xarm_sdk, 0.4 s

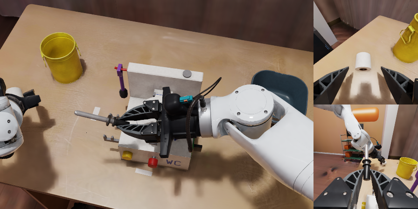R 379 81 204, -19 96 -23, 98 19 0, 15. L 438 412 62, 56 42 -71, 60 -80 0, 75. Camera 93 -59 809, 49 12 -86, 24 -97 0
right.set_servo_cartesian([379.4, 81.5, 203.8, 179.8, -76.9, 101.3])
right.set_gripper_position(140)
left.set_servo_cartesian([438.1, 412.0, 62.3, 179.7, -44.6, 37.3])
left.set_gripper_position(726)

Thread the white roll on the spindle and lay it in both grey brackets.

right.set_servo_cartesian([379.1, 81.4, 203.6, 180.0, -76.9, 101.1])
right.set_gripper_position(0)
left.set_servo_cartesian([444.7, 416.8, 55.9, 179.6, -44.5, 37.7])
left.set_gripper_position(733)
